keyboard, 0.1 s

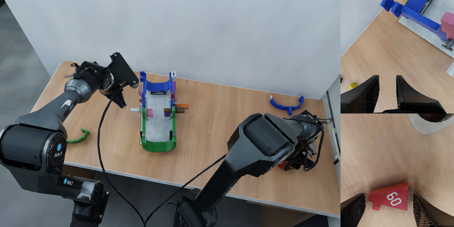R 361 791 359, -1 100 0, 82 1 -57, 61. L -183 665 562, 1 85 52, 59 42 -69, 23. Camera 807, 1 82 57, 100 -1 0

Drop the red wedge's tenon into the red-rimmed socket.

R> x39 L> x1
